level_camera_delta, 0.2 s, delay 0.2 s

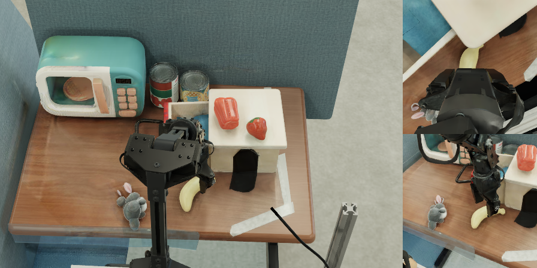R -14 1083 769, 3 100 0, 80 -3 -60, 46. Camera 1129, 0 77 63, 100 0 0

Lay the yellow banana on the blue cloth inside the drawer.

R502517498499500500501
